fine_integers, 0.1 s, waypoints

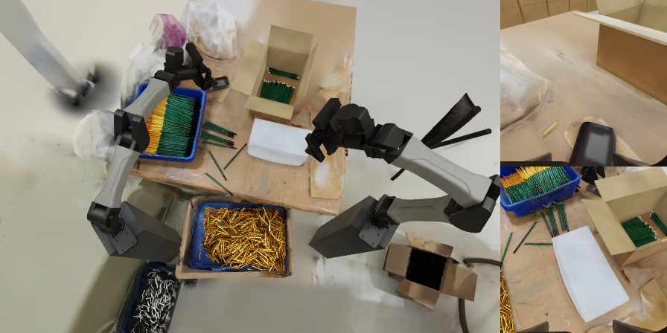R 211 -215 228, 47 57 -68, 78 -63 1, 74. L 622 146 46, 45 -80 -39, -87 -49 0, 72. Camera -164 3 1000, 36 -1 -93, -2 -100 1
21060,-21528,22773,-23471,-11308,-10340,7400,62150,14580,4635,19334,-11296,12720,7183

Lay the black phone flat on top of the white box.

21050,-21544,22726,-23485,-11313,-10323,7400,61375,14638,1077,19120,-11880,12022,7398
